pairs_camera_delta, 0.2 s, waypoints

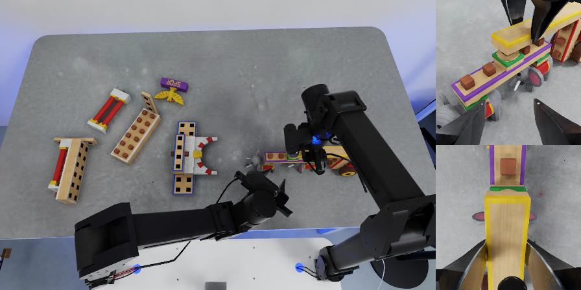R 249 19 779, 2 40 92, -2 -92 40, 31. L 158 90 762, 58 -45 67, 77 59 -27, 44. Camera 847, 0 -41 -91

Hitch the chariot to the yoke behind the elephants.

R: position x=+1 y=+0 z=+2 rotation rx=-0.4 ry=+0.1 rz=+0.2 grip=-31 | L: grip=+1
